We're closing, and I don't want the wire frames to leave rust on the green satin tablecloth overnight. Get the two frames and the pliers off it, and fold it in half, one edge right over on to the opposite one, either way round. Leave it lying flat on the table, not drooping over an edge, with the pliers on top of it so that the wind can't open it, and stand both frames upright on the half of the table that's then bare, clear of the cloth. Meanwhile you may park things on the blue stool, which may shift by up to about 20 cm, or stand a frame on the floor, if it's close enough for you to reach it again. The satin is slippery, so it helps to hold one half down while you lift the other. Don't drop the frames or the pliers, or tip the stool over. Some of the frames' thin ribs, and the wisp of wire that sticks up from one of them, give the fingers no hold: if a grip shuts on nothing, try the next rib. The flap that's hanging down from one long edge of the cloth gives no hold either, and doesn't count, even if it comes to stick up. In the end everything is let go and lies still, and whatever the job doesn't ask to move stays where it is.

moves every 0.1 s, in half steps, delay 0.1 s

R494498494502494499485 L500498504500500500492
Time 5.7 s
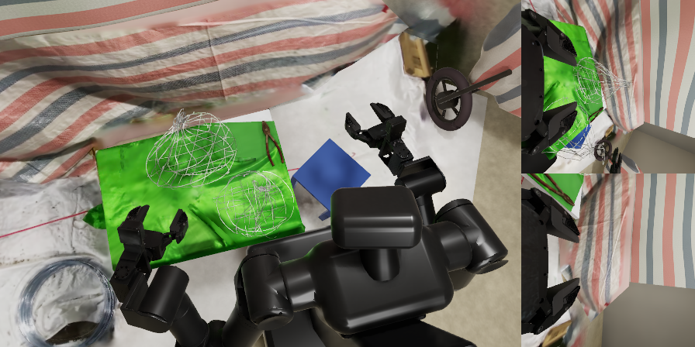C576 R584758379462529588592500539083e635748243 L437725287510558581599498488082e473733194

R487496489502488499485 L501498511498498501492
R476492477503478496488e568480511 L503494519496498500493
R469486469506470494494e584472515 L505492522
R455484456510458490500 L504490528496498502500
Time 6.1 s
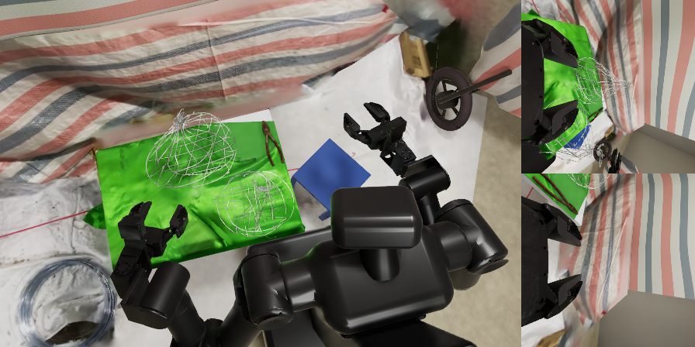C576 R580756376452527583586498550069e642746244 L437724290510560580599498490075e470732196

R442484445509450491500 L503490530494496501500
R440482442509446491500 L506488536497500504500
R468490467506468494500 L505492525496498502500
R467490470508468493500 L507492526495496498500e446412457
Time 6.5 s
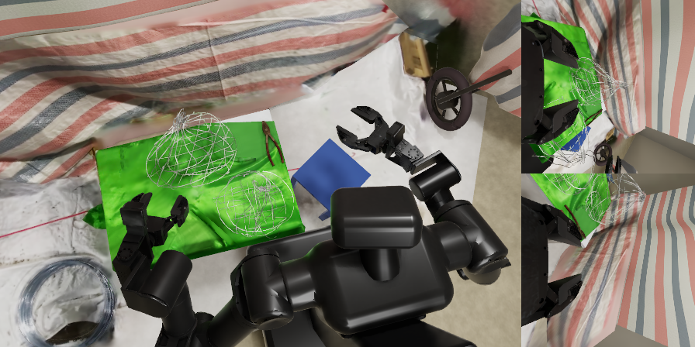C576 R569753365428526565564490576068e656740249 L437723295507562578600499491074e462729199

R448484451509452491500 L508488539490490499500e418376459
R440476444510444490500 L514476550486490499500e399354471
R439476443511444491500 L524464564486488499500e388348500
R439478443511444491500 L534454577484488500500e386332513
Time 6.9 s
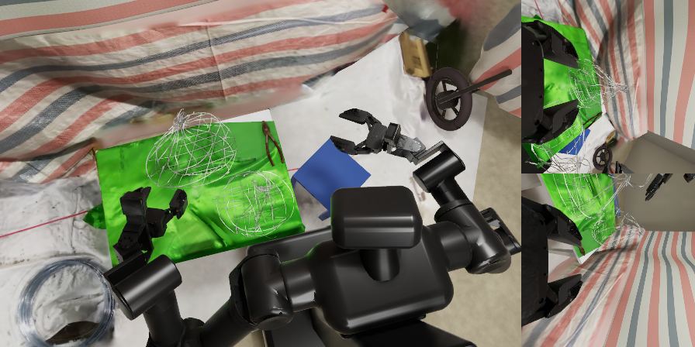C576 R560750356414528542539482591068e663736257 L435725299505564577600499494074e457723197

R439478443510444490500 L539446583483488498500e389318527
R438476445512444489500 L540442590482486496500e395316542
R438476445513444491500 L538446589481484495500e408328560
R437476444511442491500 L534458586481484495500e423352577
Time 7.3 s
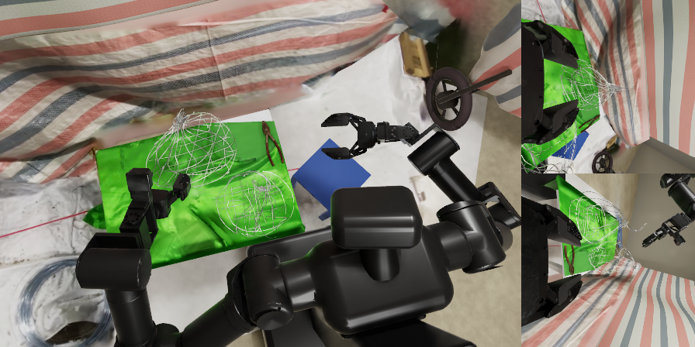C576 R546745341406533501492473596068e664733277 L437720311500568573600501498074e444702199

R437476444511442491500 L525474575481486495500e443388579
R436476446513444491500 L518490557485492497500e465428569
R438476445511444491500 L508494539490496499500
R437476444511444491500 L506494531493496499500
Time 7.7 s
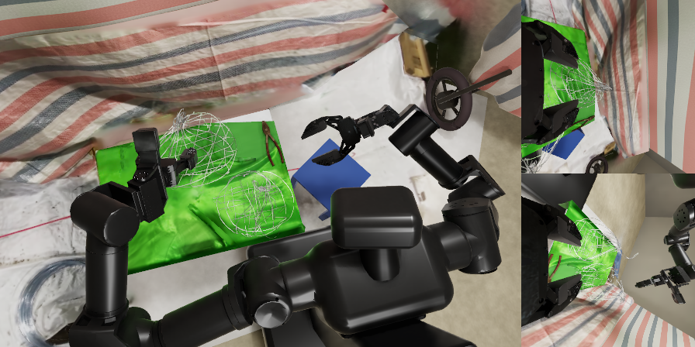C576 R534740329415541466452468581068e653733296 L442714324496575566600499507074e434682212

R444480453511450491500 L504494528494496501500
R452482458510456492500 L505494525
R467488473506470494500 L502496520496498500500
R476492481505480497500 L502498515
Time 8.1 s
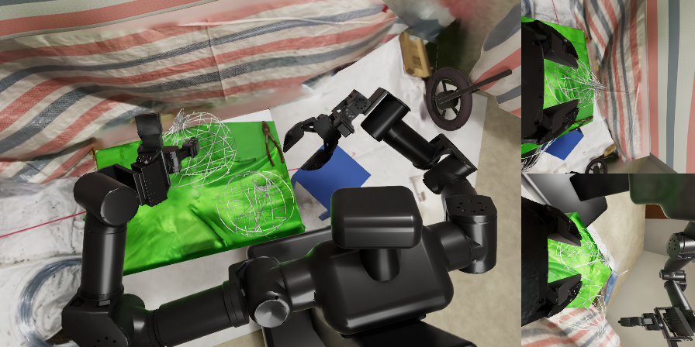C576 R524736319434548442426467558068e636731310 L442712330494578563600500509074e432677219

R485496490504488498500 L502500512
R489496492502492499500 L502500508497498499500
R496500497e499484514
Re506486511
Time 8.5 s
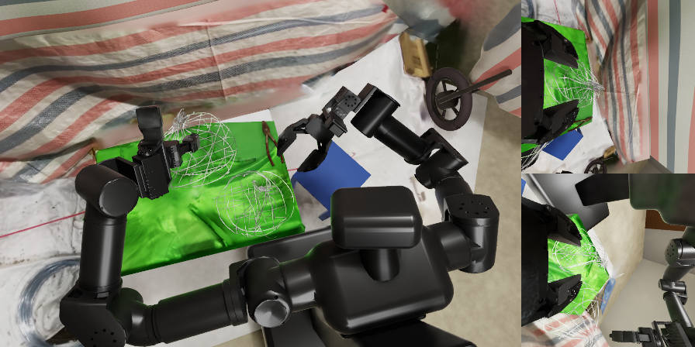C576 R521735316439550438421466551068e631729314 L443712332494579561599500510074e431675222

hold
hold
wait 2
R488510486 L498518513
R477520474 L496534525
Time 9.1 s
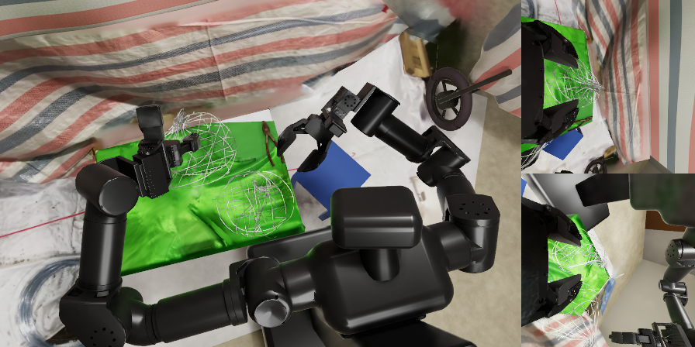C576 R521736316439550438421466551068e631728315 L443712332494579561599500510074e431675223

R467534457 L494552535
R460540449 L496562543
R458542445 L495566544498498501500
R459540447 L496566543
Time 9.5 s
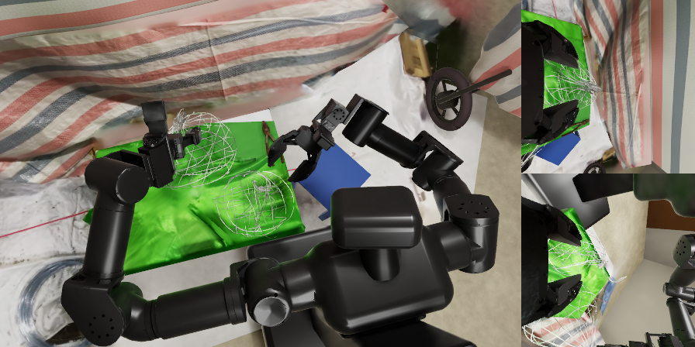C576 R513742309439550439421466551068e628731312 L442722341493578562599500511074e431675226

R471532459497498499500 L498552533
R478524469 L498540522
R488514486499500498460 L497520511500500500460
R496506493499498498460 L499508503500500500460
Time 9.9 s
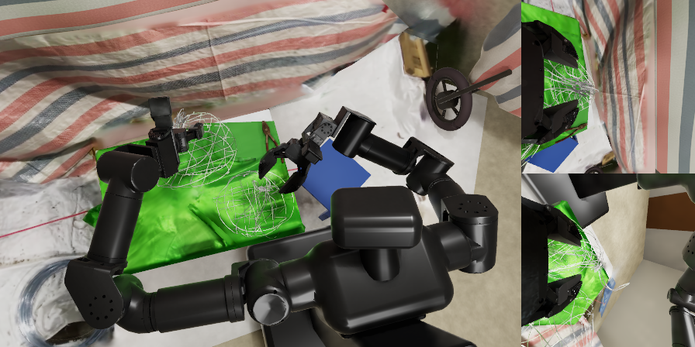C576 R507748302440550438420467550065e624734310 L441731347493579561599500511072e430674231

R500502500500500500460 L498500501500500500460
R502500499500500500475 L499500498500500500460
R502500499500500500484 L497504495498498501460
R502500499500500500484 L498506496498500501460
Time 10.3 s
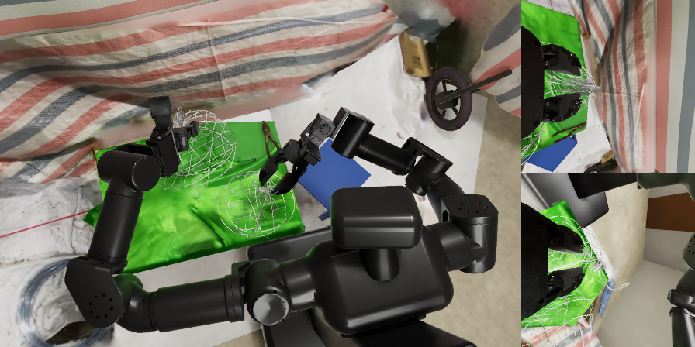C576 R507748301440550437420467550035e624734310 L441731348493578562599499512042e430674231

R502502499500500500485 L498506496498500501460
L498504496498500501460
L498504496
L498506496
L500506496
L500504496
L498504496
L498506496
L500506496
L500504496
L498504496
L498506496
R500484500 L500488496
R500468500 L499472494
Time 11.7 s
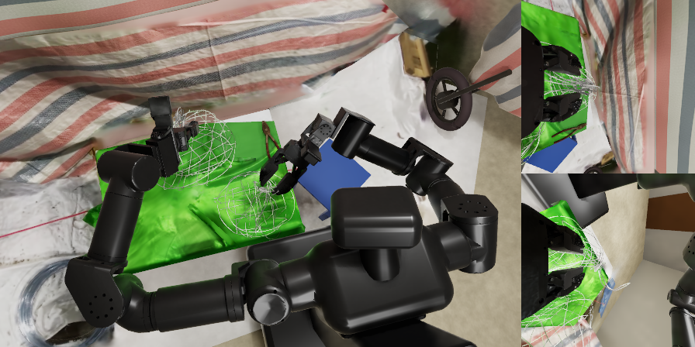C576 R507748301440550437420467550034e624734310 L441731347493579561599500512042e430674231

R501458502 L501464497
R498456505 L500456504
R497470504 L501470506
R496484502 L499482507
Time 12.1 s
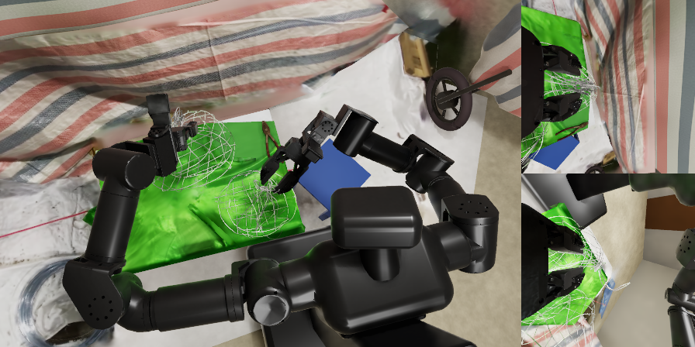C576 R508743301440550437420468550034e624733311 L441727346493580560599500512041e430673232

R497490499 L500490504
R497490499 L500490504
R497492499 L500490504
R498492501 L500490504
R498492501 L499494503
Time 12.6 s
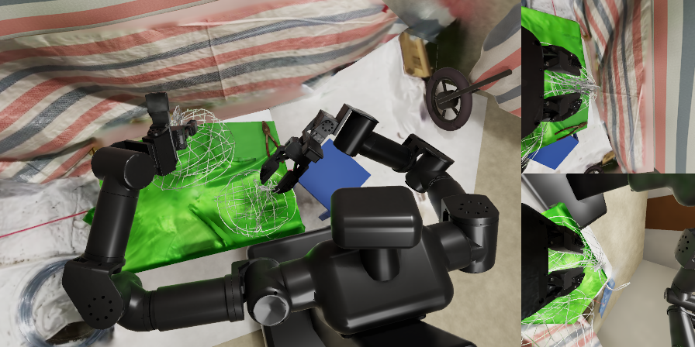C576 R508742301440550437420468550034e624733312 L441726346493579560599500512041e430673232

R498494501
hold
hold
hold
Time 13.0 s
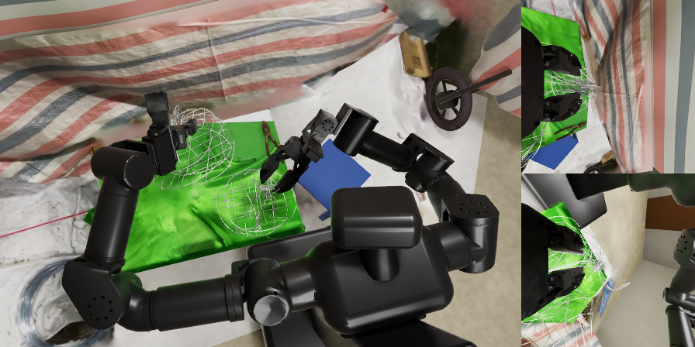C576 R507741301440550437420467550034e623733312 L441725347493579561599500512041e430673232

hold
R506500506500502500490 L491500487500494500490
R513500511500506500490 L481498474500488500490
R521500521499510498490 L467500449500480500490
R524500523499510498490 L456498433500474500490
R531498531500512500490 L437498407499464498490
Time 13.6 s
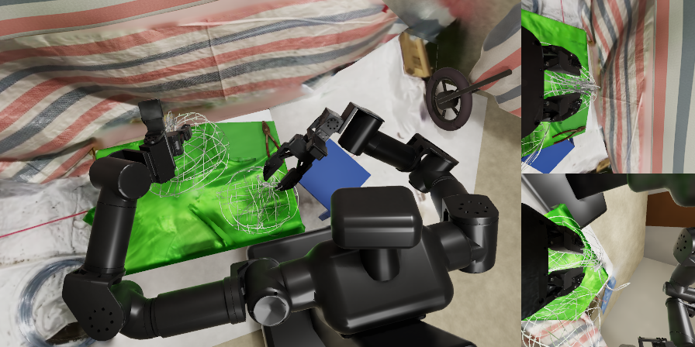C576 R510741304438550440422467554034e627732311 L435725339485579559597501523041e431676225

R537498534500516500490 L427498392501458497490
R545496544500520500490 L422498383502456499490
R548496546500520500490 L424498382502454499490
R553496551500522500490 L424496382502454499490
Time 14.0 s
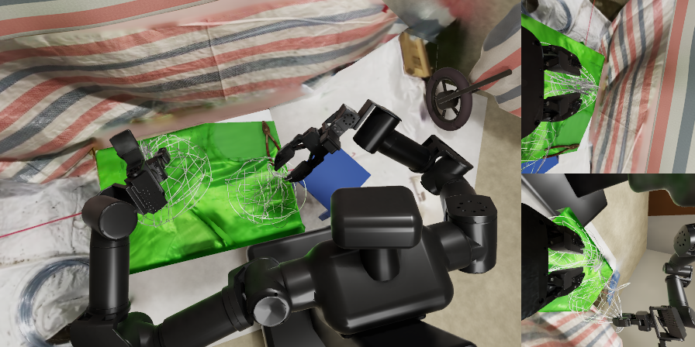C576 R518740312431550448429467562034e637731309 L419724317468579552586501552041e436684207

R556496551500522500490 L422498383500454500490
R561496549500522500490 L421498382500454500490
R564496545500522500490 L423500381500454500490
R568498540502522499490 L422500379500454500490
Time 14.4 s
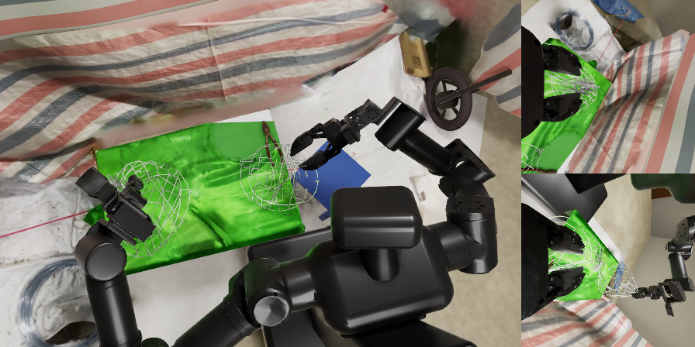C576 R530739322424550459440467573034e649729304 L402723293452579539563501577041e444691193

R569500537502522499490 L422500379501454497490e542488443
R573500533500526500490 L426498374501452497490e542476443
R573500528500530500490 L431498367498450501490
R576502522500532500490 L444498362498448501490
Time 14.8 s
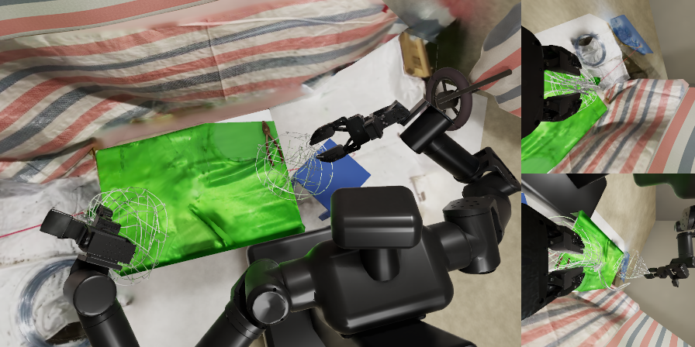C576 R544738330418550474454467582034e663724295 L386722268442579521533499594041e452690182

R577502519500530500490 L457498359497448499490e546472452
R579504516499528498490 L474496357499448498490e555458447
R578504514499528498490 L487492352497448499490
R579504511501528497490 L507490352497448499490
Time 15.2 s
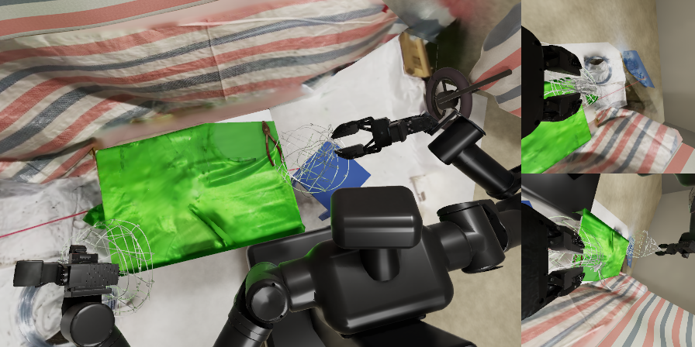C576 R560737335414550492473467590034e677716281 L378721238439579498495499600041e462687173

R580504508501528497490e520498400 L519490357500448500490e567470456
R580506508500530500490e504516391 L533490361500450500490e576458456
R580508508500530500490 L543488358496452500490
R574516505499530498490 L550500363497448499490
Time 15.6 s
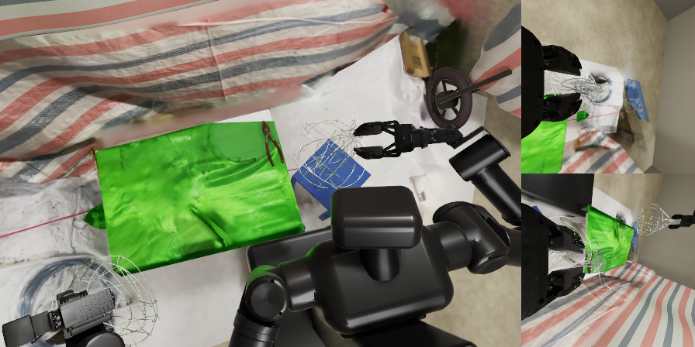C576 R573738337414550508490467594034e681715264 L381719212443579478462498593041e474683165

R566522504499530498490 L552510366497446499490e573432476
R537516500500518500490 L534510422496470497490e543450487
R511506499 L515504473496492497490
L504502503
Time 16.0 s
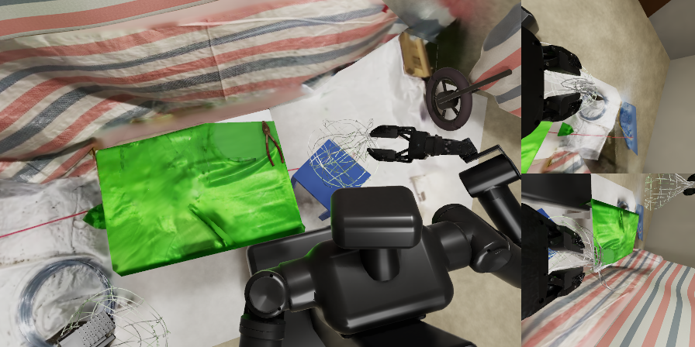C576 R586741338417550524507467594034e678717246 L390720188453579460434499575041e487674160

hold
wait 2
R514518501500508500490 L523530460497480499490
R530534500500518500490 L544556419497458499490
R531550494497520499490 L555594417498478496490e559480490
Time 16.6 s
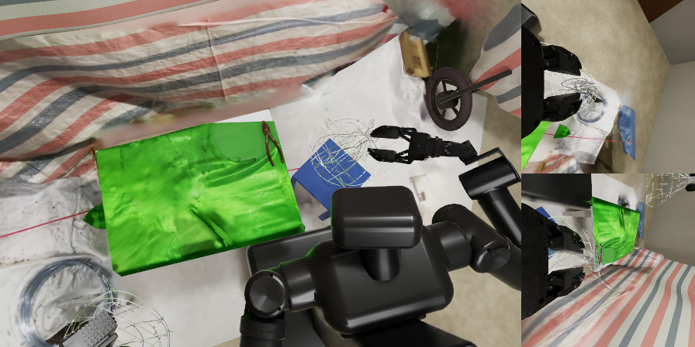C576 R588743338418550528511466593034e677717243 L392723183457579455427499568041e489674160

R523556492497516499490 L552614437499508498490e577484490
R511566487496516502490 L551634460498514496490
R505578484496516502490 L547640481498512496490
R496582480496516502490 L538648507501514497490
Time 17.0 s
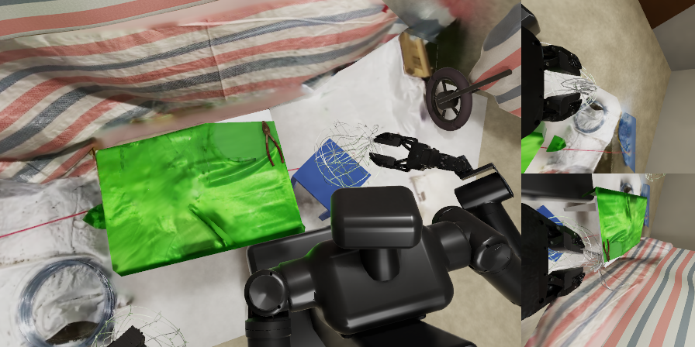C576 R592754338423550539523466591034e673717233 L401746172456578455428500570041e500674158

R491582480496516502490 L537648509501512497490e497538499
R488582479496514502490 L535648510501512497490e486538503
R491582480496514502490 L537648509500512496490
R491582480496514502490 L537650509500512496490
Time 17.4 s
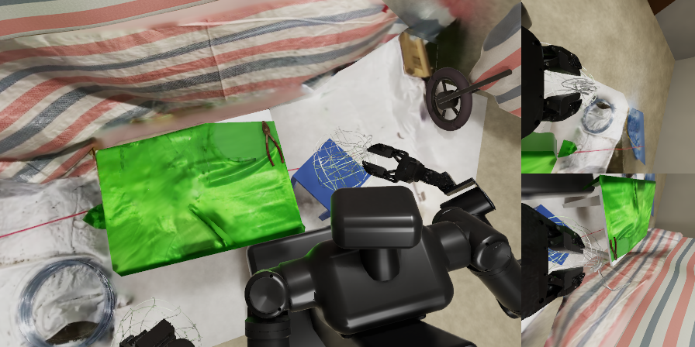C576 R592770335428550547534465588034e669719226 L407775174452578460436500576041e501683158

R490582478496514502490 L533648514501512497490
R489582481496514502490 L533648514501512497490e480572518
R490580482496514502490 L533648514501512497490e479574523
R490574482498514501490 L533646514499514498490
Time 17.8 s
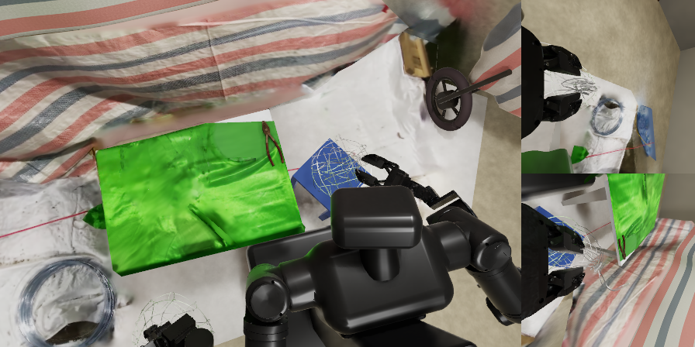C576 R591786332433550555543466584034e663722222 L413804176449578464443500582041e499698162

R489570483498514501490 L535646513500514500490
R490562485498512501490 L532646517502512499490
R491556489498508501490 L532646517501512497490
R493546492498506501490 L530632513499512498490
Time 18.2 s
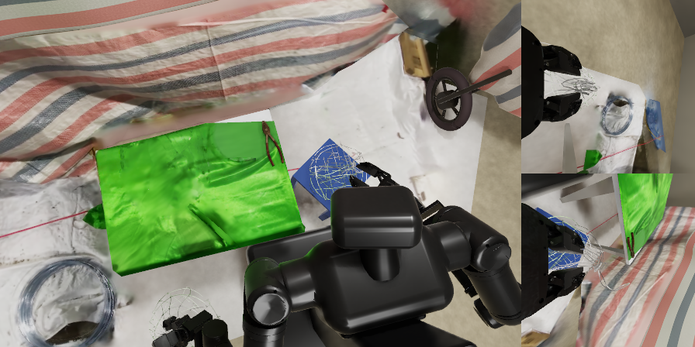C576 R590800330439550561551466579034e658725221 L418833178446578470451500587041e498716169

R494538494498506501490 L527618512500510500490
R493530495 L522596511
R493528495 L519580510e488554557
R496528497 L515572510e485550559
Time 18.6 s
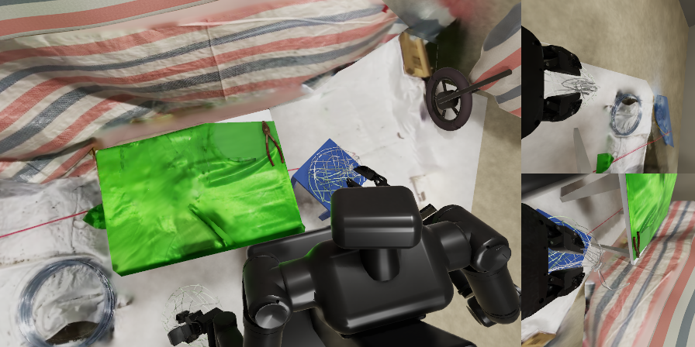C576 R589807329441551563554467578034e655728221 L424856179444579473456500590041e498731181

R496528497e505510518 L513572511
R496524497e507508517 L510558510
R495520498 L511546508
R495512498 L506526503
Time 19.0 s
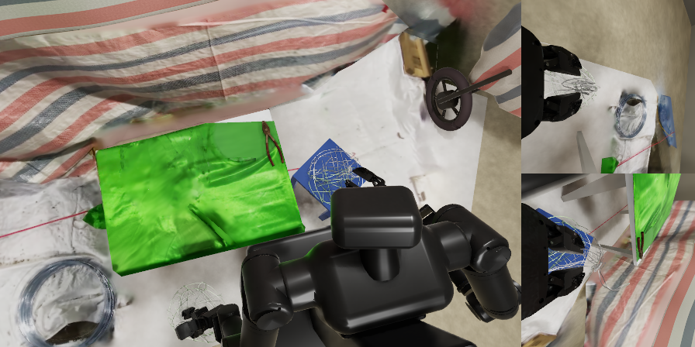C576 R589811329441550563554467577034e656730224 L426868180444578473457500590041e496740192

R496508497 L504510503
R497506495 L504504507
R497506495 L504504507
R498506496 L504504507
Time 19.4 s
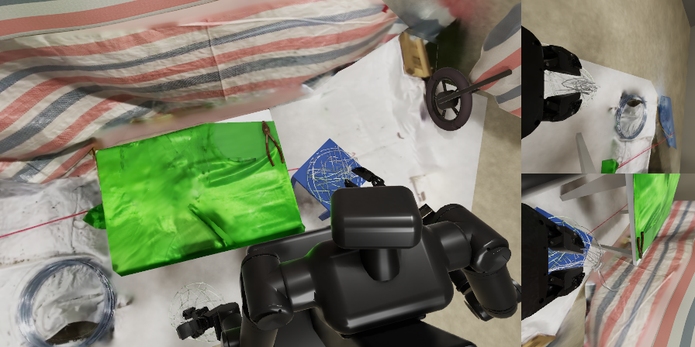C576 R589812329440550563554467577034e655730224 L426870180444578472456501590041e495742196

R498506496 L504504507
R500506496 L504504507
R500504496 L504504507
R500504496 L504504507
R500504496500500500535 L504504507501500497534
R500504496500500500535 L503504505501500497534
R501502497500500500528 L503504505502502499531
R499496503500500500512 L500500500500500500516
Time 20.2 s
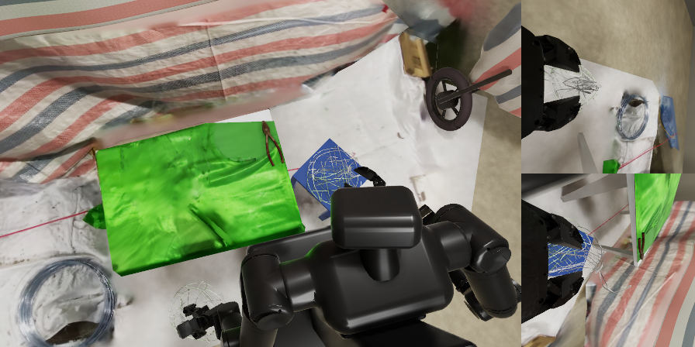C576 R589813328440550563554467578060e655730224 L426870181445579473456500590063e495742196

L502498495498500501506
hold
hold
hold
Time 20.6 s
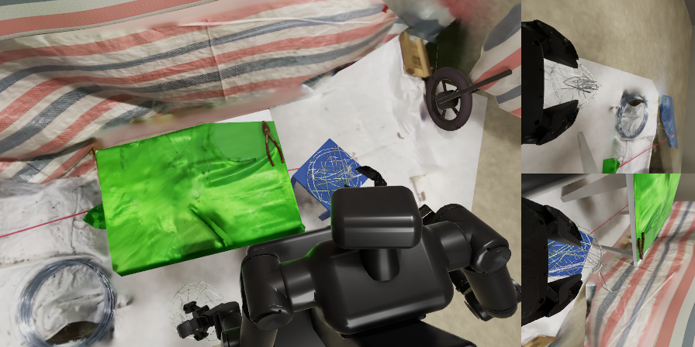C576 R589813329440550562554467578067e656730224 L426870181444579473457500590075e496741195

hold
R511492491 L512482505
R519484480 L525466512
R532476466 L538442520
R541466459 L545422523
R539456463 L517406527501510497500
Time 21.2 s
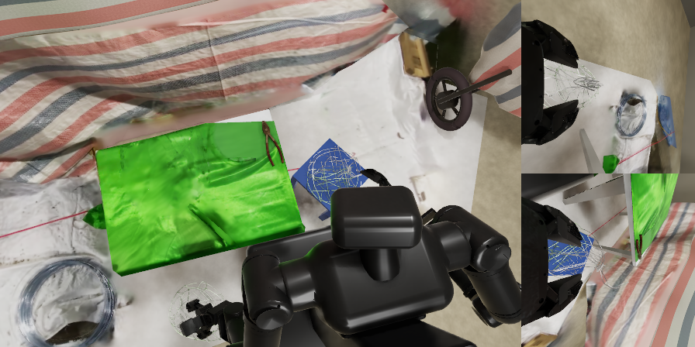C576 R593809324440550562554467578067e658725221 L432861184444578472456501590075e498735186

R534446470498500501500 L488398527500520496500e464408419
R516432491491496509500 L442386527501530497500e433396428
R502424508485494515500 L424386528502536495500
R490406528485494518500 L413384525499536494500
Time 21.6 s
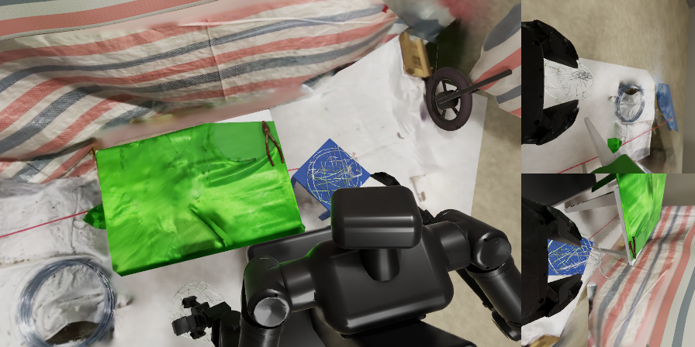C576 R598797319437551559554474580067e663715216 L427841191444581482471501596075e492717171

R483398535482494517500 L410382527498534496500
R469404542485492518500 L409382530500534496500e439386481
R456414545485492518500 L411382529499536494500e448386492
R438438548483498507508 L407380526498534496500
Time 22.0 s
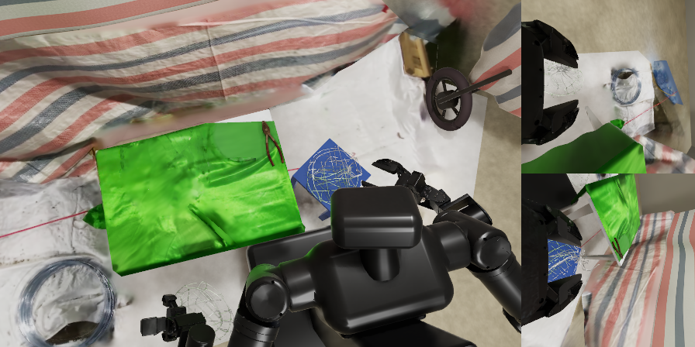C576 R593779326428549549553494585067e668714221 L410818197445583496495501600075e478694166

R421452551486502496508 L406380529499534498500
R399468544488504491506 L408384537498536496500
R389482543490506485500 L409386541498538496500
R382494538490504485500 L407396558500540496500
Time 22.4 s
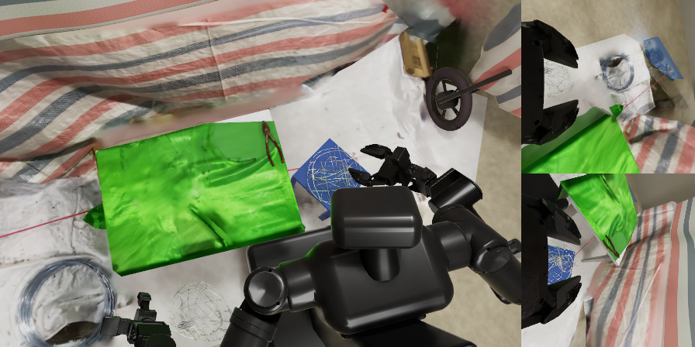C576 R579773335433559545557502582075e667726238 L393796205449585511521501598075e468673168

R380498539493502488500 L406406570498542496500e450456541
R380504539491504489500 L414430597500550500465e446484543
R382508538489504488500 L423448613502554504465
R383508537490504485500 L440478627504556503469
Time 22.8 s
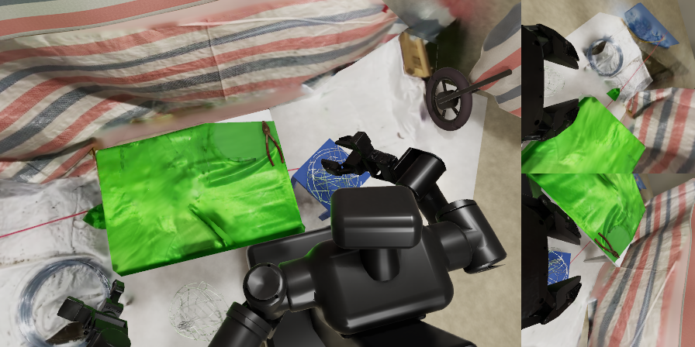C576 R560775342441568544561502579075e649745262 L377780218456587524548499588071e459664175

R389512539490504485500 L449498635505556504484
R395518546488508482500e404476640 L460518639503552505495
R389518552487508480500e381468623 L466528642503548505500e439556575
R395518546488508482500e377466595 L472532636504546503500e445560583
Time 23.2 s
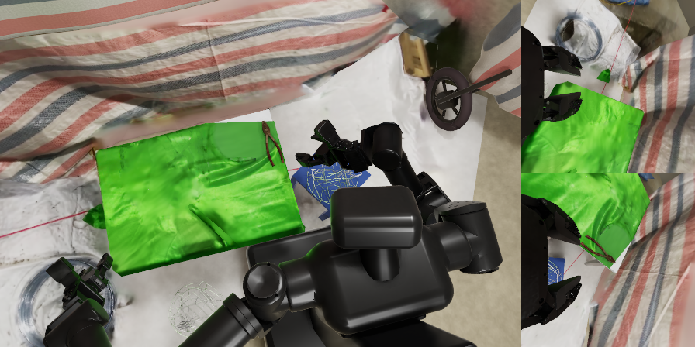C576 R539778348449576541564502576075e628748285 L367779245468585542578499562040e445669189

R414514534491504484500 L473528634506544503500
R445516521493504488500 L478524608505536504500
R455510513494502494500 L483522585502530504500
R476508511497502495500e489476534 L487516551499518503500
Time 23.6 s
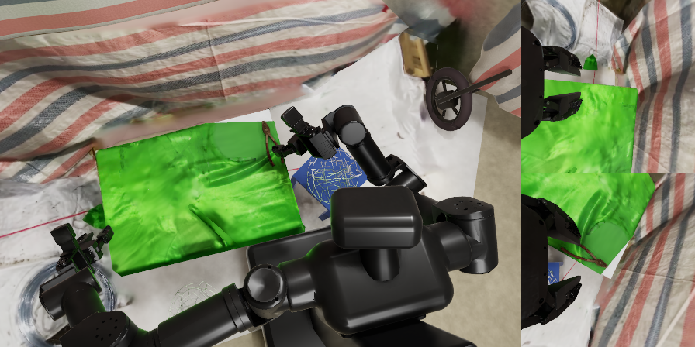C576 R520780356459584537568501573075e606741300 L362785273482582554595499532040e435680208

R483504507e505478534 L492510532498512501500
R497504506 L498504513
L498502505
hold
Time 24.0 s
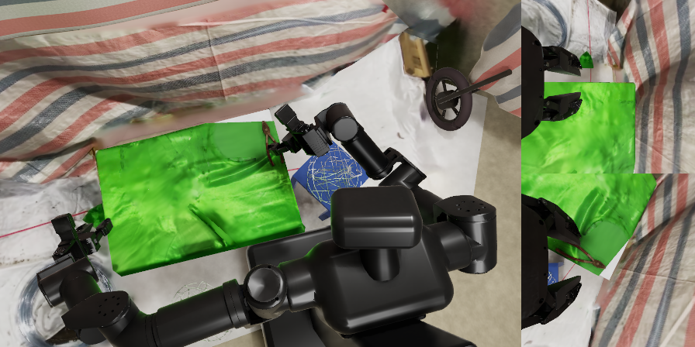C576 R517781357461585537569501572075e605739304 L360786279486582555597500525040e433683215

hold
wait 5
R495518503496506497500 L497514506
R487536505494514494500 L493526516501498502500
R478560505491522491500 L491544525
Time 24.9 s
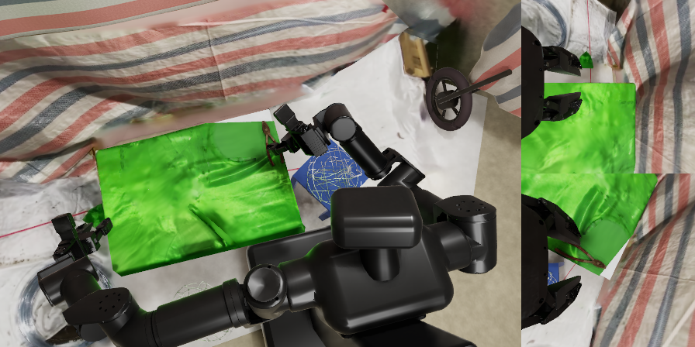C576 R517783358464586537571500570075e603738304 L360788280485582555597500525040e432685218

R473574506488528491500e480480522 L486554528502500499500
R479576512493518492500 L489556529
R486570519499508494500 L489556522
R488552516 L493544516
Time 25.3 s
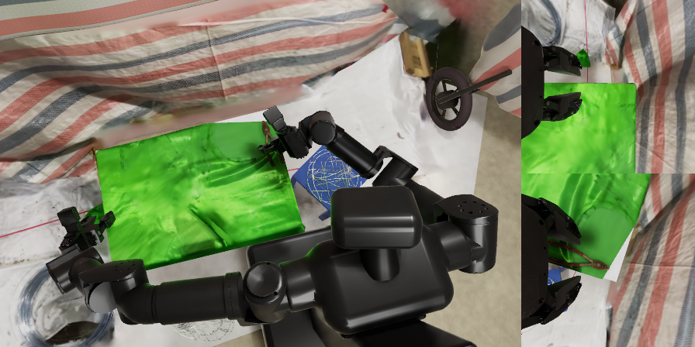C576 R512795360472589537580501559075e599736306 L357796286486581557597499526040e432692230

R489538513 L497534511
R496518509500500500460 L496516502498498501460
R499506503500500500460e504492511 L498504501498498501460
R498500501500500500460e505494509 L499500498500500500469
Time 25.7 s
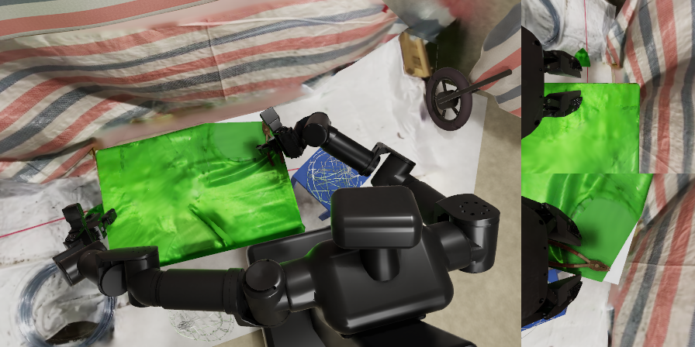C576 R510803362474589536581500558061e597733308 L356802289485581556597500526022e434701237

R501502502502500499460 L503504496500500500488
R500500500500500500462 L502506495498500501492
R502500499500500500462 L502504495497500499492
R502500499500500500462 L502504495497500499492
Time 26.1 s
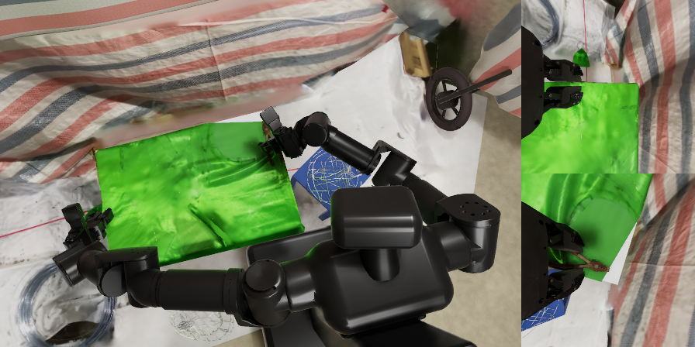C576 R510803362474589537581500558040e598732309 L356802290485581557597500525009e434700237

L500504496
L500504496
L502504495
L502504495
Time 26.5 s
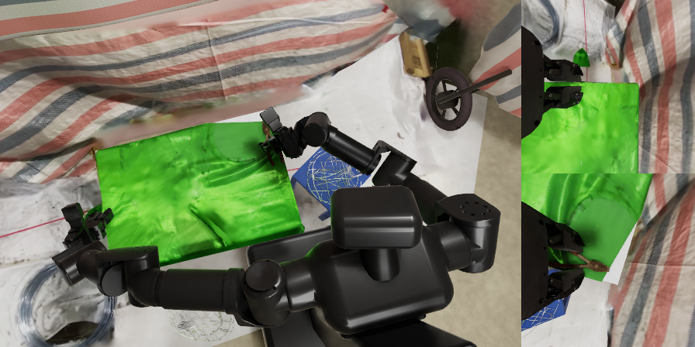C576 R510803362474589537581500558040e598732309 L356802290485581556597500525009e434701238

L500504496
L500504496
L502504495
L502504495
